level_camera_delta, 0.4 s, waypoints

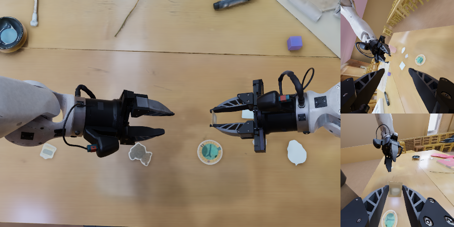R 95 687 146, -93 38 0, 6 14 99, 31. L -18 679 142, 92 39 -1, -35 82 -45, 59. Camera 858, 0 97 23, 100 0 0

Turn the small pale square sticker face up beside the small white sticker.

R521525495505497456489 L482523486478487544501
